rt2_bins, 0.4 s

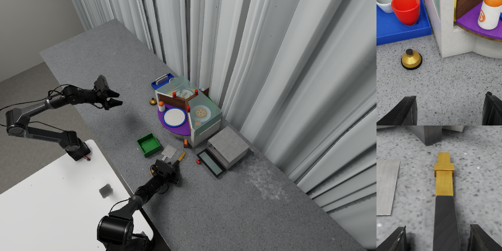R 326 -139 10, 84 26 -47, 30 -95 1, 41. L 294 243 208, 78 -20 -59, -25 -97 -1, 49. Camera 111 -516 1065, 34 41 -84, 77 -64 0

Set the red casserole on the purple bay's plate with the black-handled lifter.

0 128 128 128 127 128 128 255 128 128 128 128 128 128 127
